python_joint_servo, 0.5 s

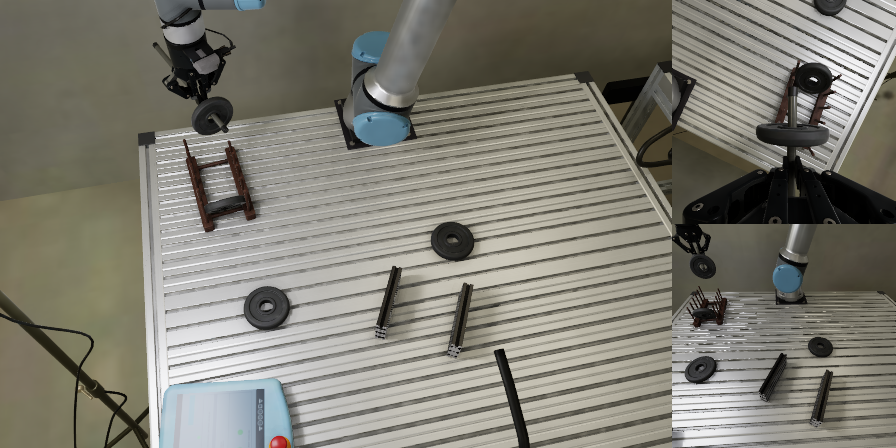R joints -12 -104 121 -107 -90 53, 51 -394 210, -1 0 -100, 40 -92 0, 11. Camera 997 -316 1126, -53 12 -84, 22 98 0
arm.servo_j([-0.213, -1.809, 2.108, -1.868, -1.566, 0.932])
arm.gripper.move(0.011)

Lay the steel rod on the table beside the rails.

arm.servo_j([0.126, -1.704, 2.066, -1.930, -1.565, 1.119])
arm.gripper.move(0.000)
